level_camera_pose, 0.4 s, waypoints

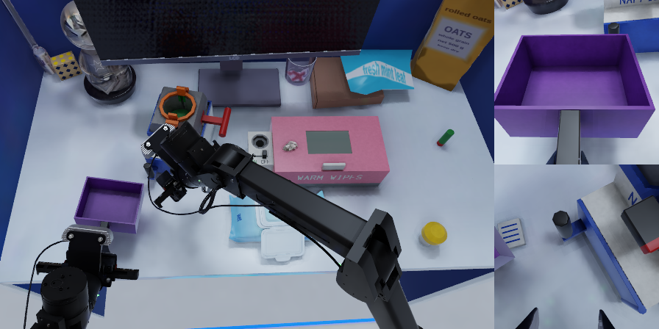R -133 724 353, -47 81 34, 64 5 77, 40. L -266 725 209, -4 49 87, 98 17 -5, 14. Camera 851, 2 89 46, 100 -2 0
R467681338453581534564505577040 L433681302496549587598517495014

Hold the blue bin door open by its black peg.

R457682341448571548569501573040 L426683301490551585599508507000
